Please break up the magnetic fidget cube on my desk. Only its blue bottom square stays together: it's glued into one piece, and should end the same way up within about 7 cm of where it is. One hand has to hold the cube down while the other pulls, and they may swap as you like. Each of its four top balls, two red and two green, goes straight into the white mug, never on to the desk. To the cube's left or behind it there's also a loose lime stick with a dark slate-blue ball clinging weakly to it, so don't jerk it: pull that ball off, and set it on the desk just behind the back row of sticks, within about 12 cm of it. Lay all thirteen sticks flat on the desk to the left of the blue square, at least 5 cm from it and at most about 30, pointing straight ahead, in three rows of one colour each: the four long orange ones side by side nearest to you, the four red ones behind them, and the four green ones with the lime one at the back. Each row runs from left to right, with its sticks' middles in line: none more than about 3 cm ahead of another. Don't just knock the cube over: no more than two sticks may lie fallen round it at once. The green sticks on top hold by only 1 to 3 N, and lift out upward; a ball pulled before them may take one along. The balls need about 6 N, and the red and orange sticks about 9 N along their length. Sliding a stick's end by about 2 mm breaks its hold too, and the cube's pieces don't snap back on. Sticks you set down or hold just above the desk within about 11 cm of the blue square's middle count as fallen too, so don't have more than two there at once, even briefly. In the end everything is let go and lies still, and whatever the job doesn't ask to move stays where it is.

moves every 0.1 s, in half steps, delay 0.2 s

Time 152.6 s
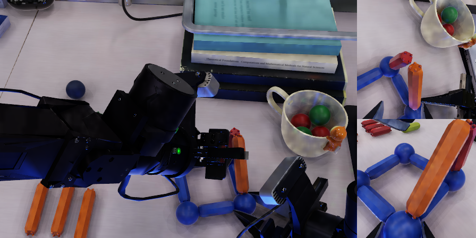C551 R525646330426537556560502580033 L517628338560568542580453462036

R507502509 L521498506497506494500
R507502509 L518494504499506494500
R507502509 L512494501500504496500
R507502509 L508494499
R507502509 L508494499
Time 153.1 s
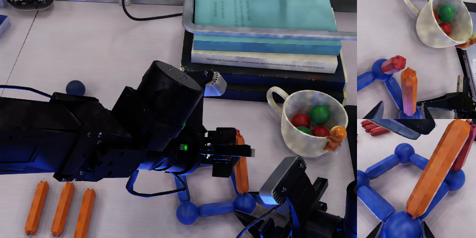C551 R525646330426537556561502580033 L518629339561568540579451462036

R507502509502506498490 L506494499
R507502509502506498490 L506494499
R507502509502506498490 L506496499
R507502509502506498490 L504496502
R507502509
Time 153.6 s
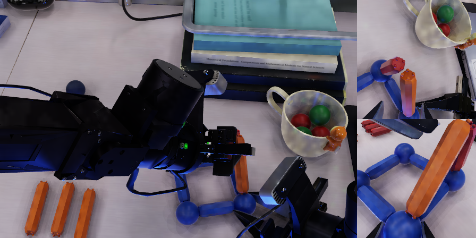C551 R525646330426537556560501580033 L519629340562568539578450462036

R507502509
R507502509500506496490
R507502509500506496490
R507502509
R507502509
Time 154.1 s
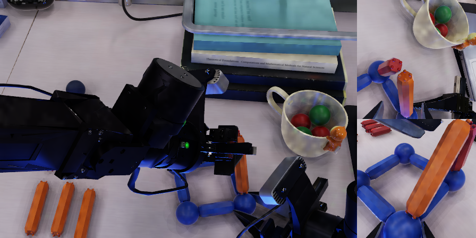C551 R525646330426537556560502580033 L519628340563567539578450461036

R507502509
R507502509 L514516503
R507502509 L527530508502498498500
R507502509 L525532510
R507502509 L521520510
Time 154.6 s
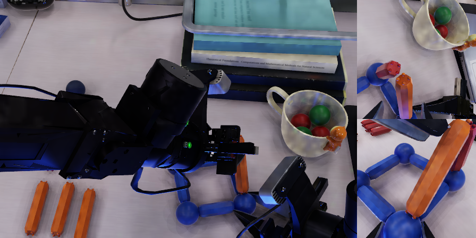C551 R525646330426537556560501580033 L521632340563567539577450461036

R507502509 L513504509502498500464
R507502509 L504500504500498500464
R507502509 L500500500500498500479
R507502509 L500500500500498500484
R507502509 L500500500500498500484
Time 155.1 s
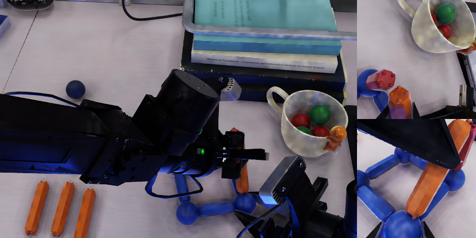C551 R525646330426537556560501580033 L524634342563567540577450461017

R507502509 L500500500500498500484
R507502509 L486500497
R507502509 L474500496
R507502509 L459502494
R511502511502506498490 L451504490
R511502513502508498490 L437500492487498515490
R509502511502508498490 L439490488478498522490
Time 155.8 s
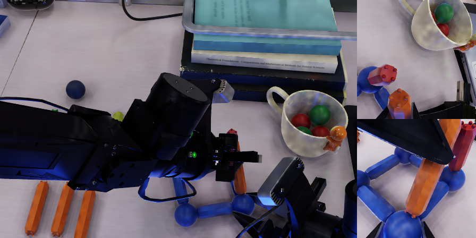C551 R524646329425537555560501580033 L519634340564565540577449461016

R509502511502508498490 L440482479472498527490
R509502511502508498490 L437486474469498529490
R509502511502506498490 L433492470465498529490
R509502511502506498490 L433492470465498529490
R509502511502506496490 L429498470465498531490
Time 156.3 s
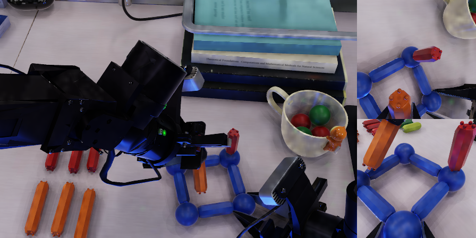C551 R524646330425537555560501580033 L506629338549583528587458473016

R509502511500508496490 L429506468465498531490
R509502511500508498490 L431520466463498532490
R509502511502508498490 L431526466463496532490
R509502511502508498490 L435532468465496529490
R509502511502508496490 L437536468465498529490
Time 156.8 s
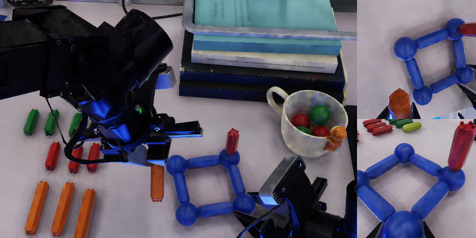C551 R525646330425537555560502580033 L492629334527596507595474485016

R509502511502508496490 L441538469465498529490
R509502511502508496490 L441540469465496529490
R509502511502506498490 L447544473465496529490
R509502511502506498490 L451548474467496529490
R509502511502506498490 L466546479478498520490
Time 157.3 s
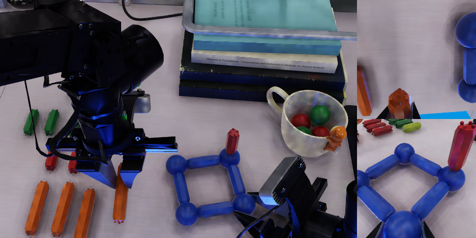C551 R525646330425537555560502580033 L481637331508599486599491492016

R509502511502508498490 L478542484487500511490
R509502511500508496490 L487530489494500505490
R509502511502508496490 L491522491
R509502511502508496490 L491512493
R509502511502508498490 L491512491
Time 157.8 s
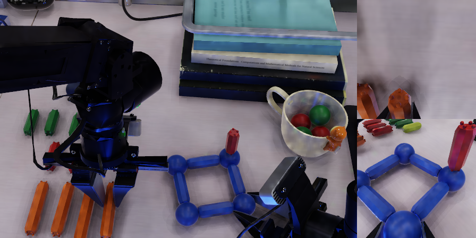C551 R525646330425537555560502580033 L477647329499597476600499495016

R509502511502506498490 L491512491496500502514
R509502511502506498490 L491510491496502502513
R509502511502506498490 L491506491494502505510
R509502511502508496490 L491502489494500505500
R507502511502508496490 L491502489494500505500
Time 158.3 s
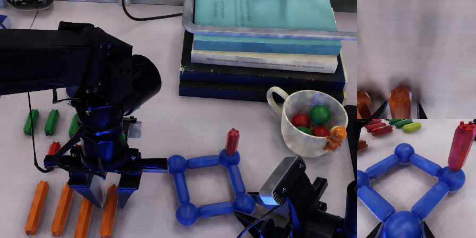C551 R525646330425537555560502580033 L477648330500597476600499495028

R509502511500508496490 L491502491
R509502511502508498490 L495472492
R509502511502508498490 L500442496500500500500
R509502511502506498490 L502450500
R509502511502506496490 L512464503515506493500
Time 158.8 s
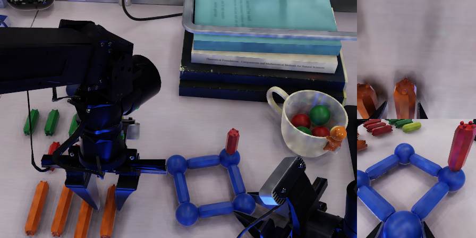C551 R525646330425537555560501580033 L476645329498597474600501494028

R507502511500506496490 L521476506527512487500
R509502511500508498490 L534474515538514480500
R509502511502508498490 L538478523540514478500
R509502511502508498490 L538482525540514478500
R509502511502508498490 L540484524542514478500
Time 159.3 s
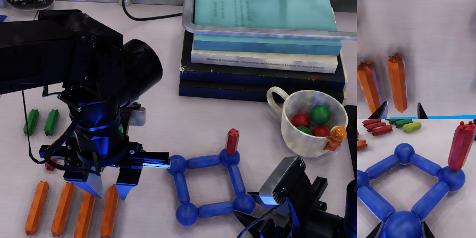C551 R525646330425537555560502580033 L480639329506600492599493486028

R509502511502506498490 L543484526542514478508
R509502511502506496490 L545484528542514478508
R507502511502506496490 L545484528542514478505
R509502511500508498490 L545482528544514478500
R509502509500508498490 L547480528544514478500
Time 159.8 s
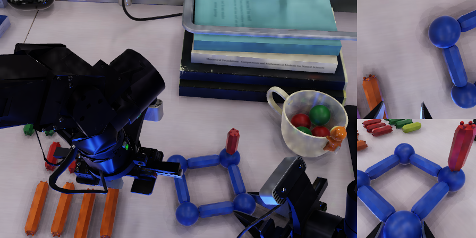C551 R525646330425537555560502580033 L486638332519597517595486473035

R507502511502508498490 L547478528544514476500
R507502511502508496490 L547476528544514476500
R509502511502506496490 L547476528544514476500
R509502511502508496490 L549474528544514476500
R507502509502506498490 L549472526544514476500
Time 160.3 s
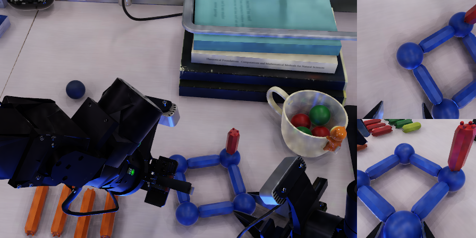C551 R525646330425537555560502580033 L495638335537582543588483456035

R509502511502506498490 L549468526546514474500
R509502511502506498490 L547470526546514474500
R507502509500506498490 L546470524546514476500
R507502509500508498490 L546468524546516476500
R509502511502508496490 L546466522546516474500
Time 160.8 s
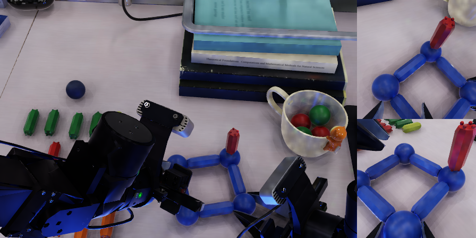C551 R525646330425537555560502580033 L502637338553562558581485443035

R509502511502506496490 L544464520544516474500
R507502509502506496490 L533466513530510481500
R507502509500506498490 L529466509528510481500
R509502511500508498490 L529472509528510481500
R507502509502506498490 L527474510529510483500
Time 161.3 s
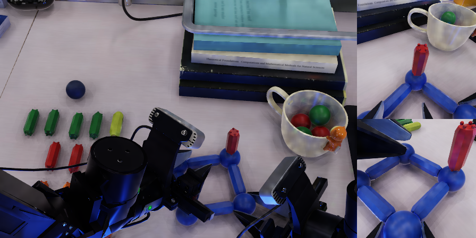C551 R525646330425537555560502580033 L510636342566536566573493432035

R507502509502506498490 L521470508521508486500
R507502511502506498490 L517470508517506486500
R507502511502506498490 L519476510517506486500
R507502509502506498490 L519478510517506488500
R507502509500506498490 L519476510519506488500
